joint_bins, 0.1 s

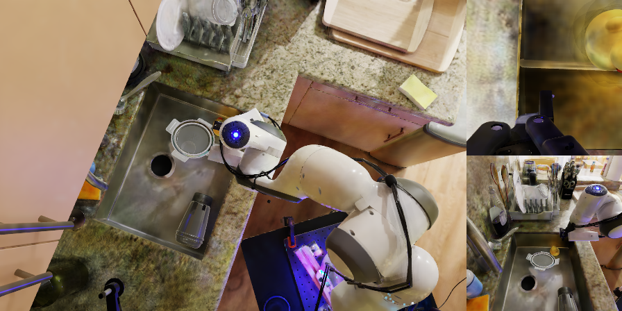R joints 8 19 13 -129 -34 157 82, 550 215 174, 26 -7 -96, 52 85 8, 56. Camera 274 299 1387, 16 -4 -99, -28 -96 0

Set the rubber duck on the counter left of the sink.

130 132 127 132 127 128 131 160
